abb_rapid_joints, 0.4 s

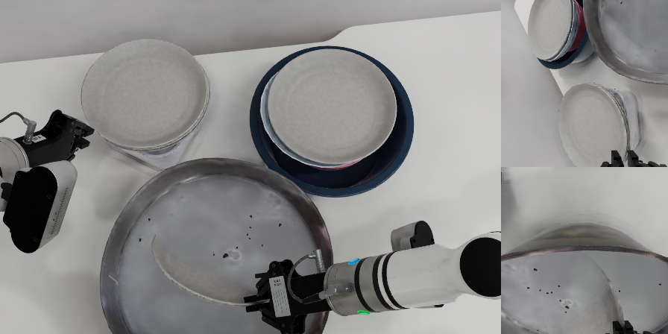R joints 72 79 -4 101 -26 -5 91, 260 36 146, 7 68 -73, -99 -3 -13, 4. L joints -75 -62 26 -68 129 26 23, 498 228 186, 49 -42 -77, -60 49 -64, 12. Camera 167 54 939, 32 -5 -95, -14 -99 0
T_ROB_R: MoveAbsJ [71.7,78.5,-3.7,100.8,-26.0,-5.3,90.6], vmax, fine, tool0;
T_ROB_R: g_MoveTo 4.2;
T_ROB_L: MoveAbsJ [-74.9,-62.1,26.0,-68.1,129.2,26.3,23.4], vmax, fine, tool0;
T_ROB_L: g_MoveTo 11.6;

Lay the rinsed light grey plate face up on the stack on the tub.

T_ROB_R: MoveAbsJ [88.6,75.9,-12.8,114.6,-18.0,-21.3,91.4], vmax, fine, tool0;
T_ROB_R: g_MoveTo 0.0;
T_ROB_L: MoveAbsJ [-75.8,-59.8,25.9,-71.2,129.3,25.7,24.1], vmax, fine, tool0;
T_ROB_L: g_MoveTo 20.1;
